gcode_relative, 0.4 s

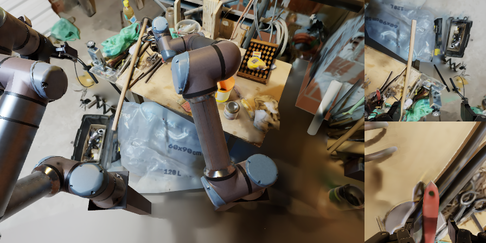R 777 52 50, 40 4 -91, 5 100 6, 54. L 372 371 426, 47 1 -88, 0 100 1, 87. Camera -177 -30 962, 47 -1 -89, -5 -100 -2

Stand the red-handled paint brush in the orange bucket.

T1 G91 G1 X-0.2 Y0.8 Z-3.7 A0.0 B0.0 C0.0 S53.8
T2 G91 G1 X0.0 Y0.0 Z0.0 A0.0 B0.0 C0.0 S87.6
